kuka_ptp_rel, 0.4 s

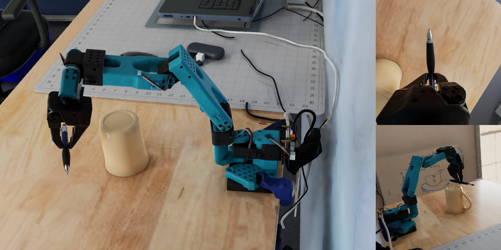R joints -12 31 -41 82 12, 292 61 98, 31 7 -95, 89 35 31, 8. Camera -39 597 596, 16 -76 -63, -99 -15 -7

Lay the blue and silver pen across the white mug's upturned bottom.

PTP_REL {A1 3.52, A2 -8.46, A3 5.18, A4 4.53, A5 -12.67}
GRIP(0.0)
